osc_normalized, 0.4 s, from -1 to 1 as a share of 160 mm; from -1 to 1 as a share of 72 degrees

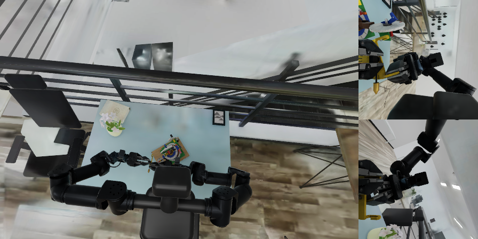R 179 138 349, 8 99 10, 93 -4 -35, 4. L 207 170 318, -5 -99 -9, -100 5 7, 13. Camera 72 -22 1427, 37 1 -93, 8 -100 2

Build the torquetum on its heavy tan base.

[-0.001, 0.000, -0.004, 0.000, 0.000, 0.000, 1.00, -0.001, -0.001, -0.001, -0.018, -0.277, -0.027, 1.00]
